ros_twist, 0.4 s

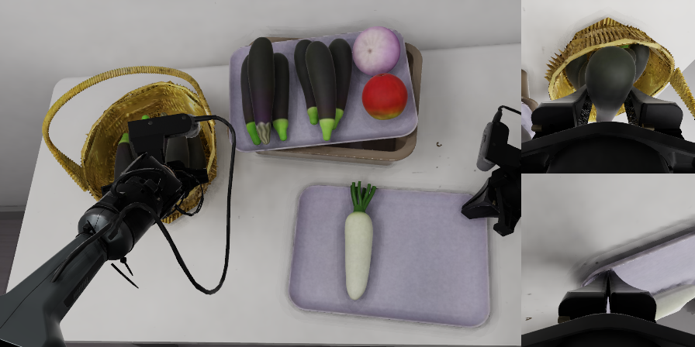R 322 -185 18, -5 61 -79, -90 31 30, 0. L 331 291 154, 43 30 -85, -25 95 21, 34. Camera 0 3 863, 42 16 -89, 3 -99 -17

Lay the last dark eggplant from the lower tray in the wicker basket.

right_twist: {linear: {x: 0.000, y: 0.000, z: 0.000}, angular: {x: 0.00, y: 0.00, z: 0.00}}
right_gripper: {position: 0.000}
left_twist: {linear: {x: 0.096, y: 0.178, z: -0.082}, angular: {x: 0.07, y: 0.05, z: 0.01}}
left_gripper: {position: 0.017}
